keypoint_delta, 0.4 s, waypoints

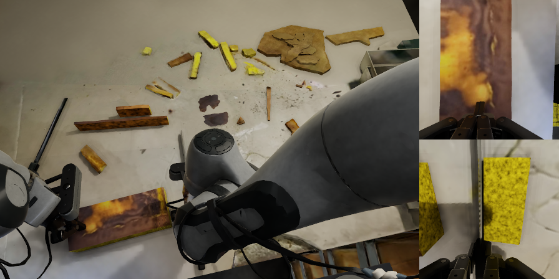R -38 752 108, -13 96 -25, 97 18 19, 17. L -328 714 99, 23 95 -20, 24 -25 -94, 0. Camera 772, 0 90 43, 100 0 0

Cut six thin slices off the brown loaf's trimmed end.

R602491512528506505496498499 L500511512505499507507497498
